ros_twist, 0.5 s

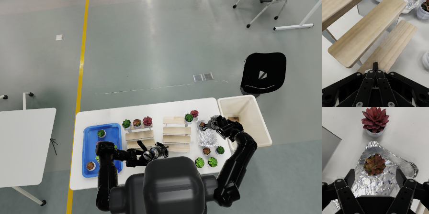R 434 -324 109, 32 15 -94, 46 -89 1, 77. L 286 -32 69, 36 -54 -76, -83 -56 1, 0. Camera 24 4 1356, 41 0 -91, -4 -100 -1

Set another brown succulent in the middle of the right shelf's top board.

right_twist: {linear: {x: -0.001, y: -0.001, z: 0.000}, angular: {x: 0.00, y: 0.00, z: 0.00}}
right_gripper: {position: 0.077}
left_twist: {linear: {x: 0.000, y: 0.000, z: 0.000}, angular: {x: 0.00, y: 0.00, z: 0.00}}
left_gripper: {position: 0.000}
